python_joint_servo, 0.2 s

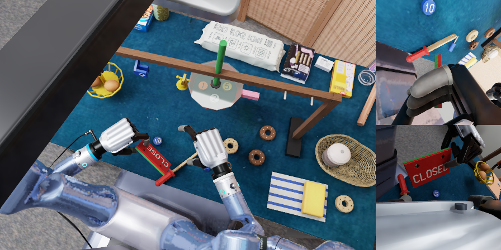R joints 14 -87 12 -119 -106 55 -18, 256 -33 211, -10 76 -65, 68 53 51, 90, tips -23 52 137, -29 161 135, -29 83 76, -47 87 73, -63 88 64. L joints -14 -90 14 -105 111 85 31, 220 99 158, 0 -74 -68, 73 -46 50, 10, tips 31 92 130, 36 122 128, 36 85 76, 53 87 71, 70 91 66. Camera 21 -129 1083, 32 13 -94, 36 -93 0
right.servo_j([0.240, -1.510, 0.209, -2.072, -1.851, 0.952, -0.317])
right.gripper.move(0.090)
right.move_thumb(-0.023, 0.052, 0.137)
right.move_index(-0.029, 0.161, 0.135)
right.move_middle(-0.029, 0.083, 0.076)
right.move_ring(-0.047, 0.087, 0.073)
right.move_little(-0.063, 0.088, 0.064)
left.servo_j([-0.237, -1.564, 0.250, -1.830, 1.933, 1.485, 0.544])
left.gripper.move(0.010)
left.move_thumb(0.031, 0.092, 0.130)
left.move_index(0.036, 0.122, 0.128)
left.move_middle(0.036, 0.085, 0.076)
left.move_ring(0.053, 0.087, 0.071)
left.move_little(0.070, 0.091, 0.066)

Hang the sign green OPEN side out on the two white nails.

right.servo_j([0.106, -1.483, 0.121, -2.065, -2.028, 1.084, -0.380])
right.gripper.move(0.098)
left.servo_j([-0.301, -1.520, 0.247, -1.913, 1.836, 1.416, 0.455])
left.gripper.move(0.000)
